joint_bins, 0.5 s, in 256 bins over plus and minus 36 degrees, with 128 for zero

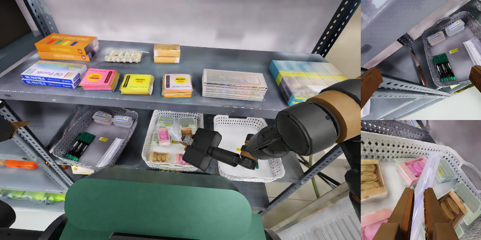R joints 45 118 90 109 -43 -56 7, 418 -16 119, 57 69 -45, 82 -41 41, 8. L joints -65 21 -15 -140 -113 103 -42, 293 456 344, 79 0 -61, -33 -85 -42, 72. Camera -15 -17 697, 69 2 -72, 7 -100 4

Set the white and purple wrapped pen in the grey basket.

127 124 171 103 121 166 75 0 128 128 128 128 128 128 128 255
